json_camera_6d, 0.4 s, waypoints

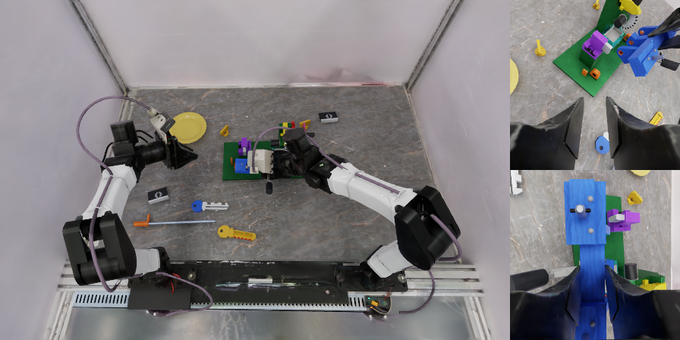R 40 -16 937, -69 -3 72, 5 -100 0, 30. L -190 -53 923, 81 -30 50, 58 51 -63, 28. Camera 962, -3 -48 -88
{"right": {"position": [0.040, -0.016, 0.937], "rotation": [-0.721, -0.036, -0.692, 0.045, -0.999, 0.004], "gripper": 0.030}, "left": {"position": [-0.190, -0.053, 0.923], "rotation": [0.066, -0.807, -0.587, 0.583, 0.509, -0.633], "gripper": 0.028}}

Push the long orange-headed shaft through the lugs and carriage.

{"right": {"position": [0.031, 0.002, 0.973], "rotation": [-0.722, 0.004, -0.692, -0.022, -1.000, 0.018], "gripper": 0.000}, "left": {"position": [-0.209, -0.066, 0.930], "rotation": [0.159, -0.689, -0.707, 0.633, 0.621, -0.463], "gripper": 0.029}}
